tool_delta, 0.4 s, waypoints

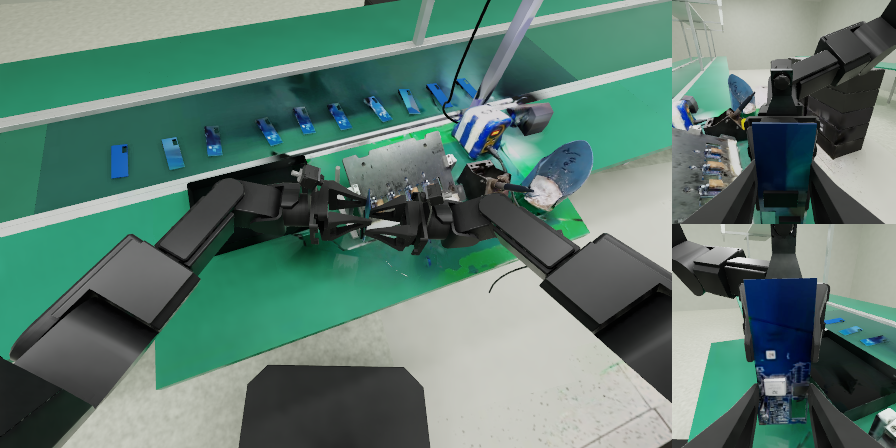R 76 472 271, -100 1 1, 1 1 100, 38. L 60 434 271, 100 0 -2, -2 0 -100, 38. Base. Camera 630, 2 87 49, 100 -3 0

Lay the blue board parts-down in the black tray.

R502500501500500500519 L498499500500500500462 B500500500
